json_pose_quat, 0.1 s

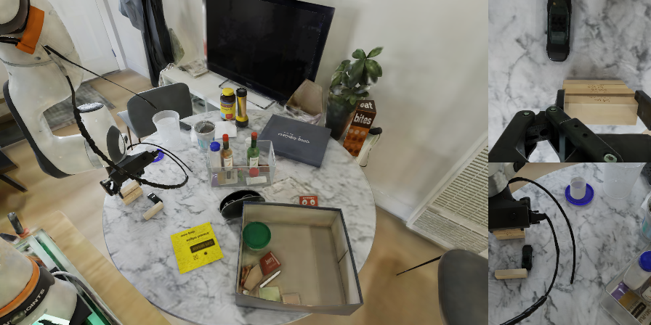R 335 189 55, -1 0 -100, -100 -1 1, 72. Camera 135 -456 736, 58 41 -70, 59 -81 1
{"arm": {"position": [0.335, 0.189, 0.055], "rotation": [0.002, 0.710, -0.704, -0.003], "gripper": 0.072}}

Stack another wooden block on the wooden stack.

{"arm": {"position": [0.334, 0.188, 0.057], "rotation": [0.002, 0.710, -0.704, -0.002], "gripper": 0.032}}
